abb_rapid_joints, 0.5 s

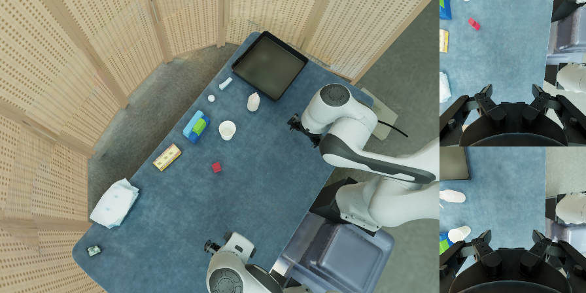R joints 0 -37 0 -153 -1 115 51, 338 -256 283, -3 -1 -100, -99 12 3, 85. L joints -1 -40 2 -153 -6 116 46, 344 228 306, 4 -11 -99, -100 -2 -4, 85. Camera 398 184 1262, 16 -24 -96, -82 -57 0
T_ROB_R: MoveAbsJ [-0.4,-36.5,0.1,-153.3,-0.5,114.9,51.3], vmax, fine, tool0;
T_ROB_R: g_MoveTo 85.0;
T_ROB_L: MoveAbsJ [-1.4,-40.0,1.7,-153.3,-5.7,115.6,46.1], vmax, fine, tool0;
T_ROB_L: g_MoveTo 84.9;

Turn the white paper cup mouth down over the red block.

T_ROB_R: MoveAbsJ [-3.9,1.9,7.6,-126.9,-0.7,119.6,91.1], vmax, fine, tool0;
T_ROB_L: MoveAbsJ [-15.3,-9.9,12.5,-142.1,-40.5,127.4,67.7], vmax, fine, tool0;
